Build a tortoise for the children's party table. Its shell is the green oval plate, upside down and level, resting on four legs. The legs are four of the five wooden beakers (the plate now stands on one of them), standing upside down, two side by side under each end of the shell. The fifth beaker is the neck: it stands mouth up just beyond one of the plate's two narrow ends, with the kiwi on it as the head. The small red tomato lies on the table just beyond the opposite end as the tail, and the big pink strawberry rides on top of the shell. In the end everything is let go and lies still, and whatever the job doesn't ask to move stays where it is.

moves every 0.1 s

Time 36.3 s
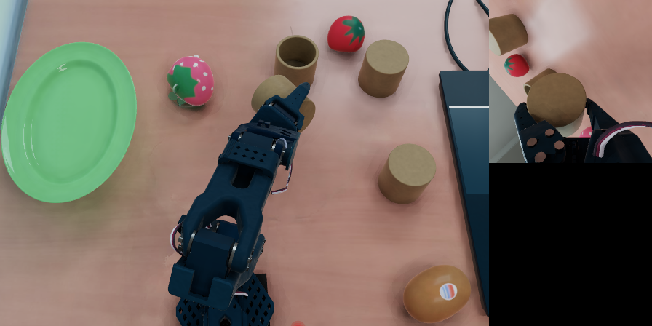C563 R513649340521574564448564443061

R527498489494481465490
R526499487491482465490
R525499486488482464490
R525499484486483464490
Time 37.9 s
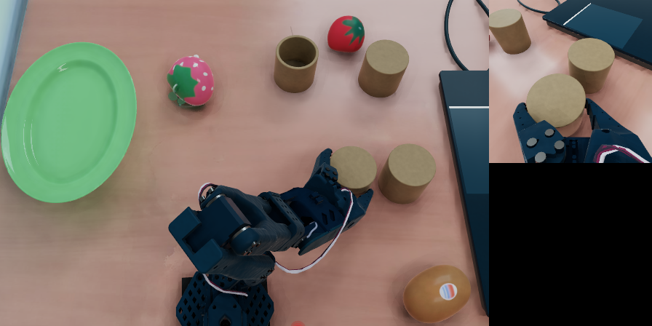C563 R537656322566556550559502419066

R501502496499502500512
R500502498
R499502499
R499502499
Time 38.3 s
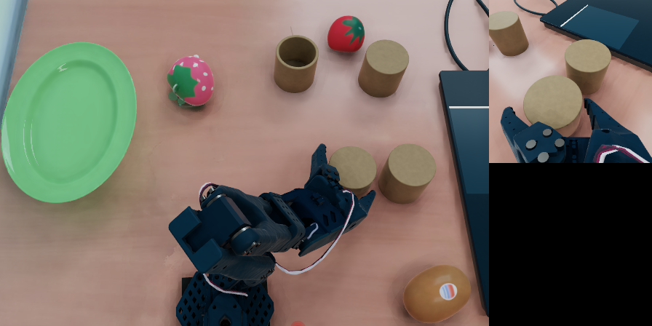C563 R537656321567555550558502419074

R499502499
R499502499
R499502499
R499502499
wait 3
R501497500
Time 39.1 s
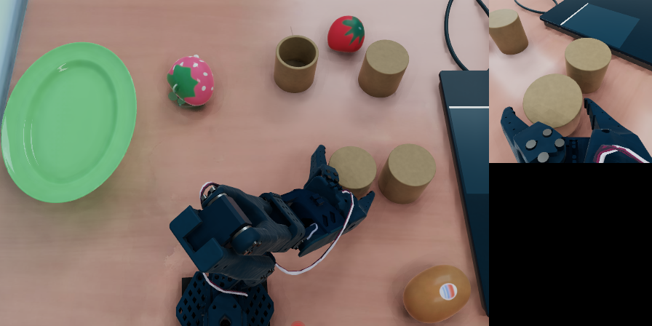C563 R537657321567556549558502419074

R502493500
R500484499500501500500
R497479497499501501500
R493476494500500500500
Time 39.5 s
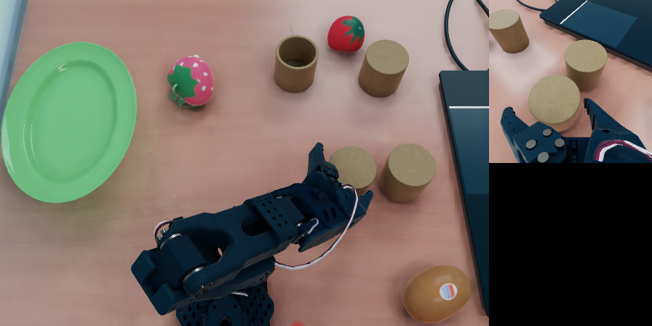C563 R535652319564561547558502419074

R489476491500501500500
R491476500503497497500
R494477510505493494500
R499479529508488491500
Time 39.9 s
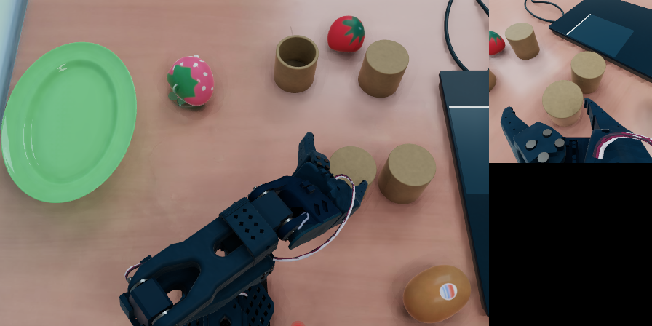C563 R532643321564556553563502422074

R505479544511485488500
R502488550512483489500
R497495553512483489500
R488504550512483490500
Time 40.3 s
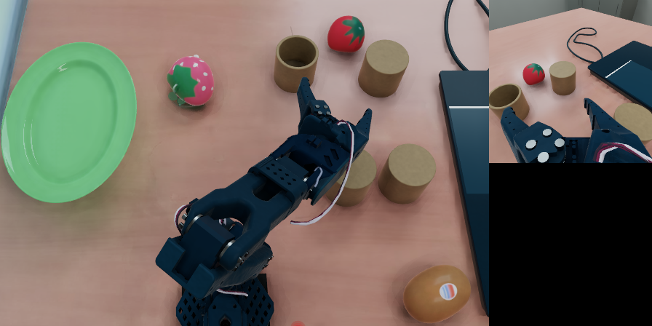C563 R533639342556533576580502440074

R482510547514483491500
R474516537513484492505
R469519529513484493505
R475515517509489496500
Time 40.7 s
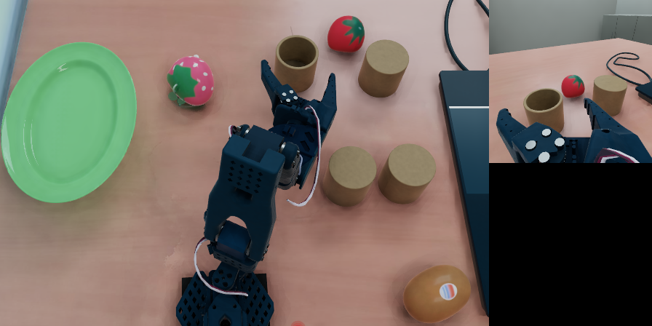C563 R523646356540512591591502459077

R483511507505493498500
R492503504504497498500
R497501502
R499497502
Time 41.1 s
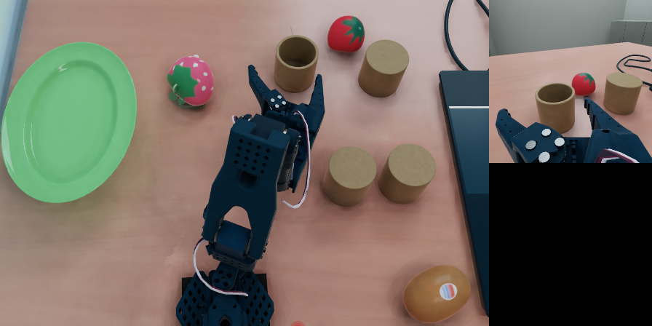C563 R520648357537508593593501463078

R499498502
R498499502
R499498502
hold
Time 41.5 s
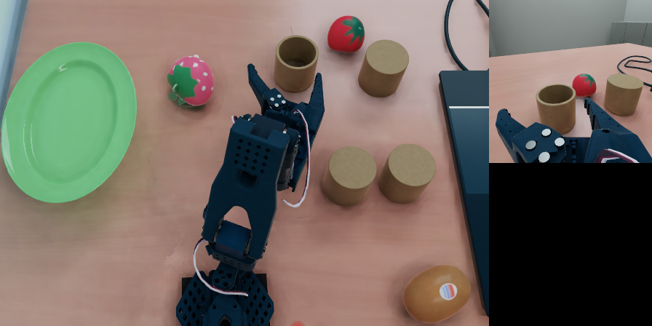C563 R520647358536507593593501463078

hold
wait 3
R501505504499500500500
R502509508498500501500
R504516514
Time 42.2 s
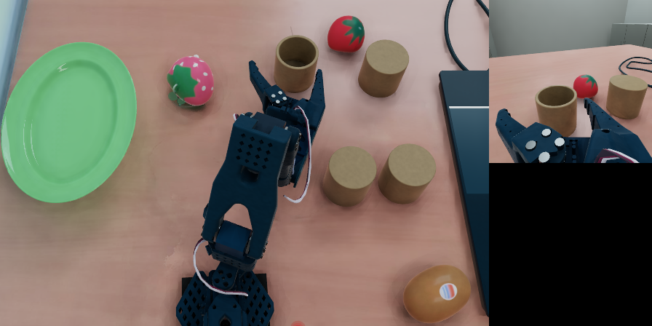C563 R521649360536506593593501464078

R506521519
R504521518499499500500
R502517515
R500511509499499501495
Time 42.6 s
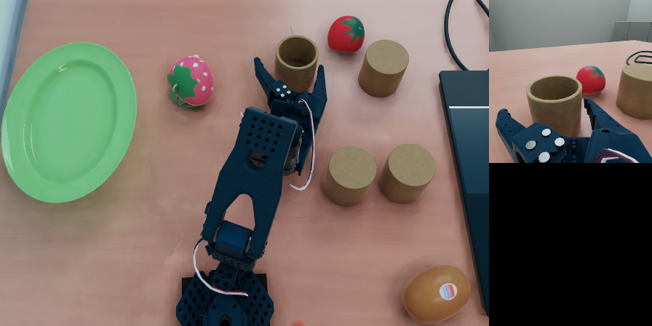C563 R522656367535507593594501465077

R499507505499499501495
R500504502500500501461
R500502500500500501463
R500502499499500500475
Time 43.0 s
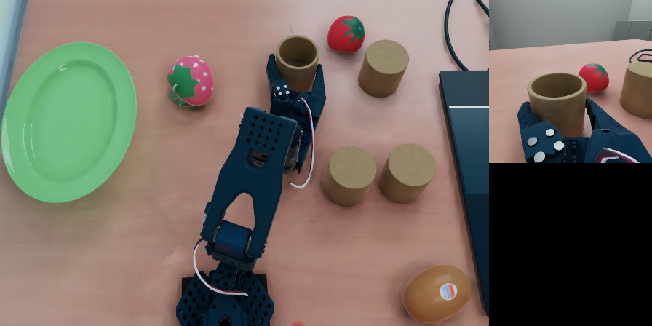C563 R522657368534507594594501466058

R500501499499500500480
R500501499500500501480
R500501500500500501480
R500491500
R500481500
R500475500
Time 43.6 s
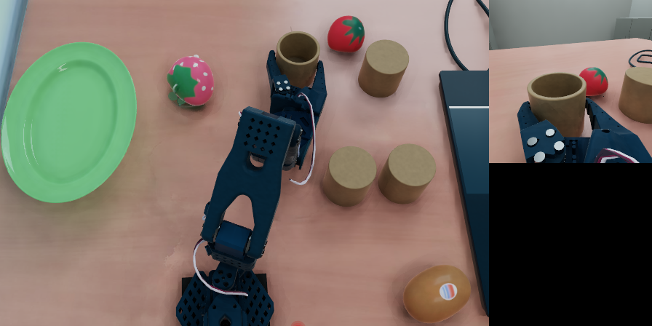C563 R522653368534509594594501466058

R500474499
R500485499
R501494500
hold
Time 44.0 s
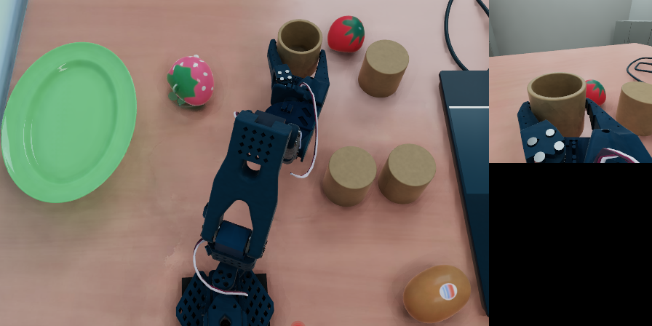C563 R522649368534508594594501466058

R501498500
hold
R501498500
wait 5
R500495501503500506490
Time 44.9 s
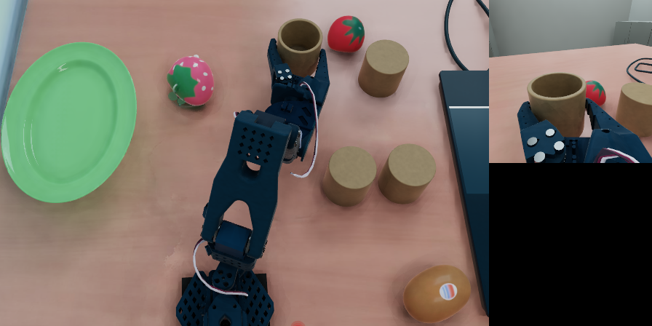C563 R522648368534508594594503465058

R500491501505501513490
R502489500510502527490
R502489500514503540490
R502492501516503545490
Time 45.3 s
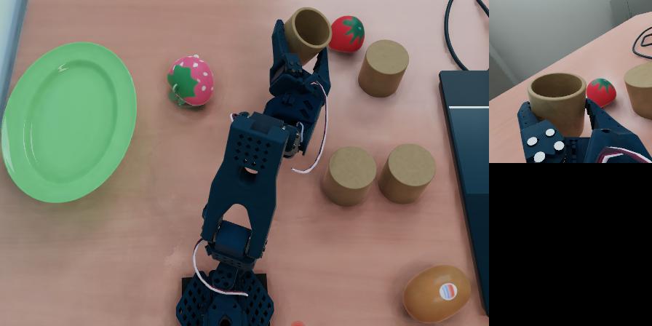C563 R522644368534508594579551467058

R503495501517503547490
R504498500517503548490
R503499500517503549490
R504500500517503548490
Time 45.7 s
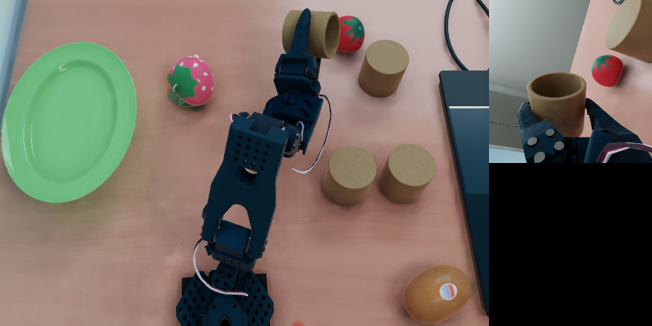C563 R524643368534509594519597484058

R504499501518504548490
R504500501518503548490
R504502500517503548490
R504503500517503548490
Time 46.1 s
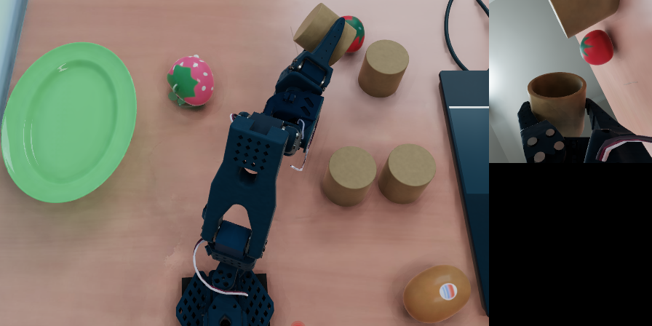C563 R525642368534507594447584513058

R503503501517503549490
R503504501518503548490
R505505500518504547490
R506514501515504539490
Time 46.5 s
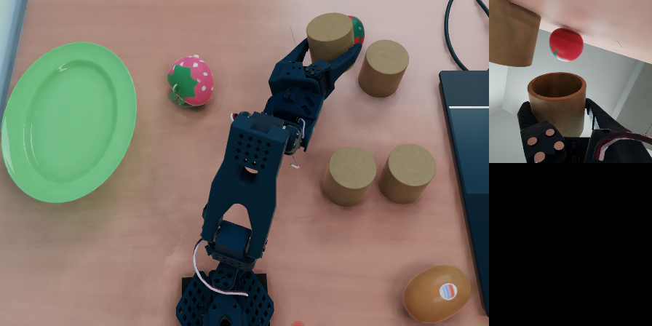C563 R527645368535507594408523532058

R507521502512504531490
R505525500507503518490
R504524499503502506490
R503515500
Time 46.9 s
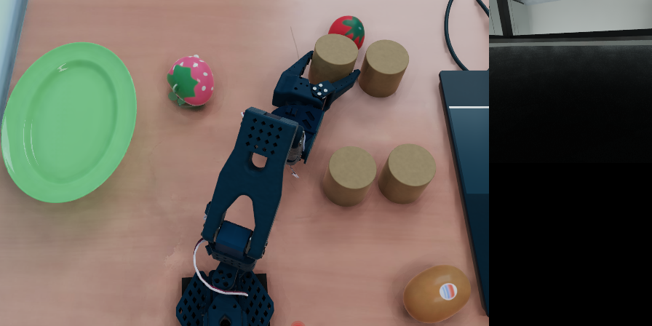C563 R528655368536509593407498536058

R502507500
R498501501502499500517
R494501502501498500517
R495501502501498500515
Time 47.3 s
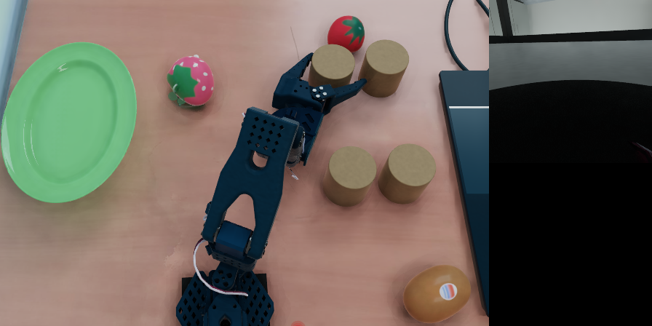C563 R528655368536507593407498536072

R498502501
R499502500
R498503500
R499503499
